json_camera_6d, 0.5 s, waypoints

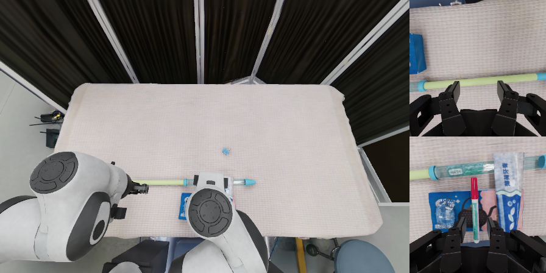R 11 233 570, 1 36 93, 100 9 -4, 32. L -238 177 574, 0 37 93, -100 -6 2, 55. Camera 749, 0 -37 -93
{"right": {"position": [0.011, 0.233, 0.570], "rotation": [0.096, -0.929, 0.356, 0.995, 0.086, -0.043], "gripper": 0.032}, "left": {"position": [-0.238, 0.177, 0.574], "rotation": [-0.067, 0.925, -0.374, -0.998, -0.063, 0.023], "gripper": 0.055}}

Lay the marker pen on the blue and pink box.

{"right": {"position": [0.010, 0.230, 0.543], "rotation": [0.071, -0.928, 0.367, 0.998, 0.065, -0.028], "gripper": 0.032}, "left": {"position": [-0.238, 0.177, 0.574], "rotation": [-0.067, 0.926, -0.372, -0.998, -0.063, 0.024], "gripper": 0.055}}
